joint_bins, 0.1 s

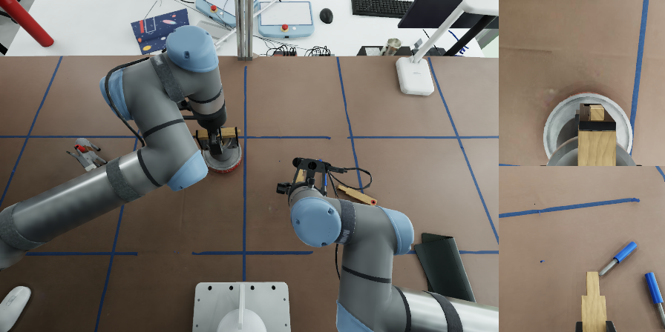R joints 16 -65 107 -93 73 90, 394 -174 64, 44 -16 -88, -22 -97 6, 25. L joints -39 -142 -82 -87 -116 203, 523 71 135, 0 0 -100, 100 9 0, 81. Camera 227 -15 696, 35 -1 -94, -1 -100 1

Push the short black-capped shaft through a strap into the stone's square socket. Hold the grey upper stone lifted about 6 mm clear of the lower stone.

139 130 120 145 149 92 0 128 128 128 128 128 128 117
